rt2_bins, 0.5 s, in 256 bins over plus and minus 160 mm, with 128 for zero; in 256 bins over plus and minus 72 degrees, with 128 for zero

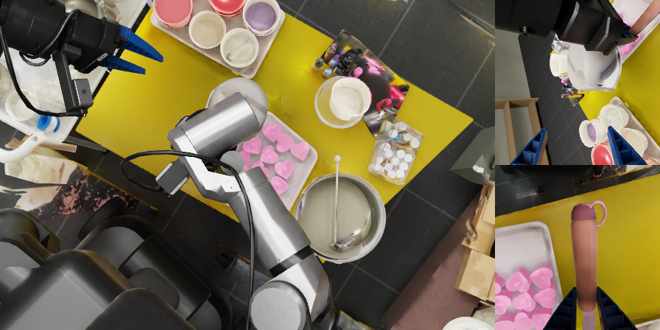R 326 131 144, -9 6 -99, -2 100 6, 18. L 359 278 304, 38 -72 -58, -56 32 -77, 53. Camera 321 17 1287, 3 3 -100, 69 -73 0

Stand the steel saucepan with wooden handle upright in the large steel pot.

0 154 99 168 145 136 79 255 131 109 129 129 119 114 119
